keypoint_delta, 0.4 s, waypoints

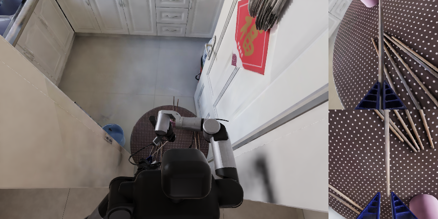R 25 1173 296, 11 99 -11, -66 15 74, 16. L -100 1219 173, 28 58 76, 59 53 -62, 6. Camera 1314, -1 92 39, 100 1 0

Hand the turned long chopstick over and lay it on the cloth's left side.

R500500500504499496498500503 L483519506466501512461517495
